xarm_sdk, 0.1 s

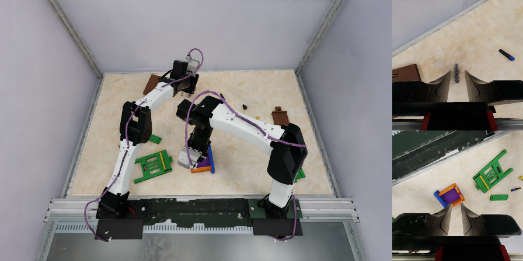R 179 3 152, -39 28 -88, 39 91 12, 23. L 604 29 52, 68 -38 -63, -49 -87 -1, 37. Camera -108 -19 862, 48 3 -88, 0 -100 -3
right.set_servo_cartesian([178.5, 3.1, 151.8, 172.3, -27.5, 160.5])
right.set_gripper_position(226)
left.set_servo_cartesian([604.1, 29.0, 52.3, -179.4, -51.2, -29.7])
left.set_gripper_position(358)

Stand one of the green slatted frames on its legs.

right.set_gripper_position(230)
left.set_servo_cartesian([602.9, 31.2, 44.7, -179.5, -50.6, -29.7])
left.set_gripper_position(363)
